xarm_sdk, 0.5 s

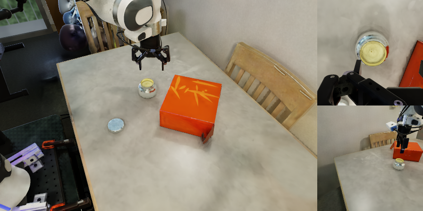R 594 215 132, 3 -1 -100, 85 -52 3, 87. Camera 310 -411 673, 30 59 -75, 89 -45 0
arm.set_servo_cartesian([593.7, 214.6, 132.3, 178.1, -0.4, 58.6])
arm.set_gripper_position(846)

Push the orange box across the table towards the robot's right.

arm.set_servo_cartesian([712.8, 162.5, 146.0, 180.0, 0.3, 48.3])
arm.set_gripper_position(849)
